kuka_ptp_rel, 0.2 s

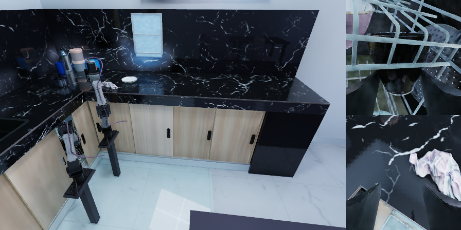R joints -56 57 109 -63 2 0, 114 -409 116, 53 -83 -20, -84 -54 0, 60. L joints -55 144 74 22 -68 117, 401 -53 -370, 91 32 -27, -39 87 -30, 59. Camera -712 956 649, 10 -85 -52, -99 -12 0

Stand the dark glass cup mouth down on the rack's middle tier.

R: GRIP(59.7)
L: PTP_REL {A1 -0.16, A2 -0.04, A3 -0.23, A4 1.06, A5 0.82, A6 0.09}
L: GRIP(18.8)
